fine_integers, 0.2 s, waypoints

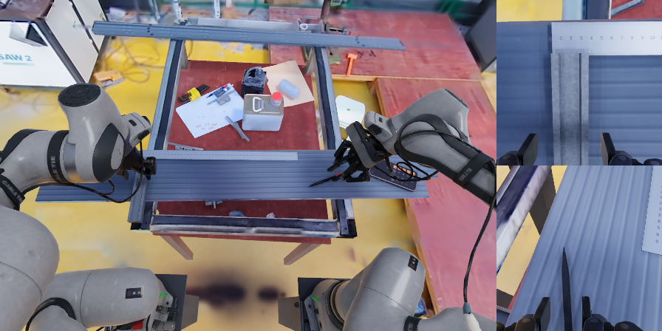R 353 -275 270, -15 52 -84, 96 29 0, 32. L 318 310 276, 0 2 -100, 4 -100 -2, 60. Camera -4 17 1014, 45 -3 -89, 2 -100 5
35279,-27450,26966,-15801,-21211,-4646,3174,31829,30973,27596,-31226,-559,3,6019

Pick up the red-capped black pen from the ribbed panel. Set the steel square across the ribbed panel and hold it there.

35386,-27837,26376,-14652,-21880,-4301,3223,31827,30989,27614,-31229,-550,24,6023
